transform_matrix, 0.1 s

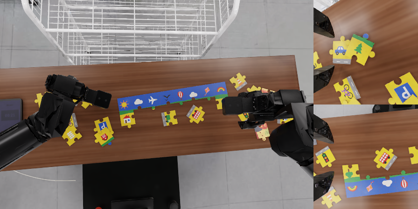R 353 -391 139, -1 1 -100, 100 -4 -1, 61. L 455 198 63, 8 23 -97, -95 32 0, 61. Camera 301 -30 929, 12 -10 -99, -7 -99 9
right matrix: 0.037 0.999 -0.014 0.353 0.999 -0.037 0.007 -0.391 0.006 -0.014 -1.000 0.139; gripper: 0.061
left matrix: -0.308 -0.948 0.075 0.455 -0.919 0.317 0.232 0.198 -0.244 0.002 -0.970 0.063; gripper: 0.061

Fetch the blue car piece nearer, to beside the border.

right matrix: 0.038 0.999 -0.014 0.353 0.999 -0.038 0.008 -0.390 0.007 -0.014 -1.000 0.139; gripper: 0.060
left matrix: -0.309 -0.948 0.073 0.454 -0.919 0.318 0.234 0.199 -0.245 0.005 -0.970 0.058; gripper: 0.060
